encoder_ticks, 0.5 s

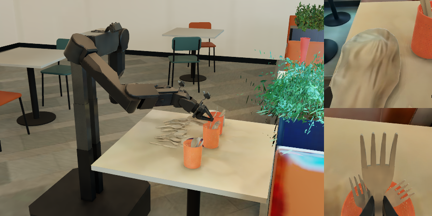R joints -56 12 79 -69 -67 -48 21, 637 -29 149, 84 12 -53, 15 -99 1, 7. L joints -4 -6 2 104 4 1 -32, 440 251 117, 92 5 -38, 4 -100 -2, 99. Camera 1003 -1722 833, -33 88 -34, 94 35 0
1406,2184,2944,1264,1291,1505,2282,7,1998,1985,2074,3236,2096,2059,1680,99

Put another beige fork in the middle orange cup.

1427,2177,2932,1278,1294,1513,2279,2,1998,1985,2074,3236,2096,2059,1680,99
